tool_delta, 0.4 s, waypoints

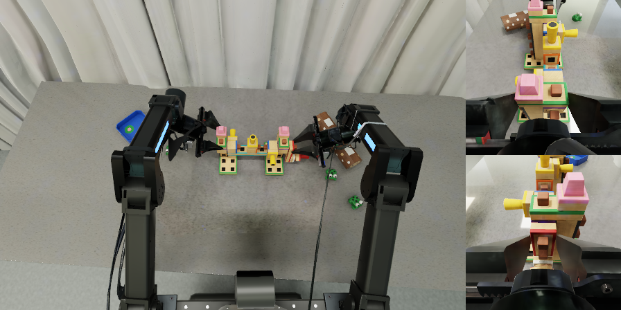R 179 804 413, -88 48 -1, 0 2 100, 32. L -56 785 433, 76 65 -1, -2 0 -100, 63. Camera 936, -2 90 43, 100 2 0

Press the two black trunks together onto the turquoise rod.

R505501502500502500515 L500500500500500500460
